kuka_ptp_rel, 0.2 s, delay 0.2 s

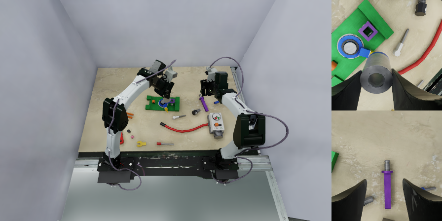R joints 5 91 63 -11 -9 -7, 434 -250 148, 75 22 -62, 28 -96 -1, 56. L joints -32 119 113 -55 20 8, 379 4 168, 20 -52 -83, -73 -64 23, 44. Camera -163 8 966, 48 0 -88, -1 -100 -1

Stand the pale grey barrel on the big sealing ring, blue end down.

R: PTP_REL {A1 -0.04, A2 -0.08, A3 -0.09, A4 0.12, A5 -0.21, A6 -0.34}
R: GRIP(55.5)
L: PTP_REL {A1 0.05, A2 0.34, A3 -1.91, A4 2.66, A5 -0.71, A6 1.44}
L: GRIP(30.4)
